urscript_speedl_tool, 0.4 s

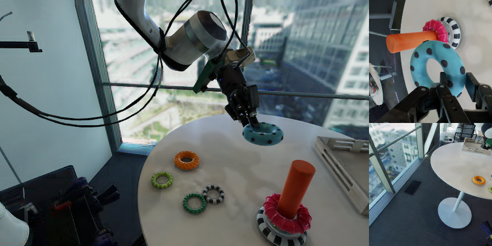R 180 242 440, 31 69 -66, -25 73 64, 30. Camera 432, 0 47 88, 100 0 0

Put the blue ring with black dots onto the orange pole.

speedl(in_tool([0.012, -0.093, 0.082, 0.11, -0.01, 0.00]), a=5)
rq_move(254)
